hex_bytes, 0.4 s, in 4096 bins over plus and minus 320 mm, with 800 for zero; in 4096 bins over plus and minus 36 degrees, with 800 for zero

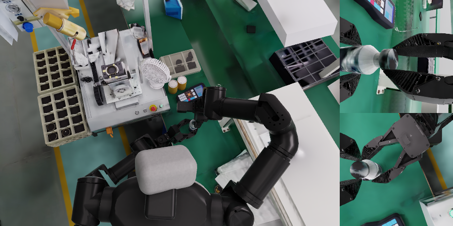R 147 1153 349, -10 100 -1, 4 1 100, 33. L 147 1233 351, 80 35 49, 53 0 -85, 48. Camera 1293, 1 95 33, 100 -1 0

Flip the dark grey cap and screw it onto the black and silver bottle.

7F67EF7F87EF7F0883C7A7FF7FE800800800800A54
